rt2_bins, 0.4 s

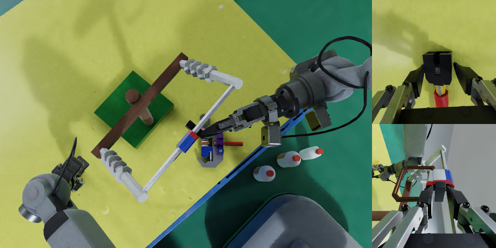R 503 4 417, 35 93 8, -7 -6 100, 25. L 726 361 22, 27 6 -96, -95 -16 -27, 47. Camera 463 91 957, 14 -13 -98, -67 -74 0

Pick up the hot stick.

0 128 128 128 128 128 128 192 127 128 138 128 128 128 251
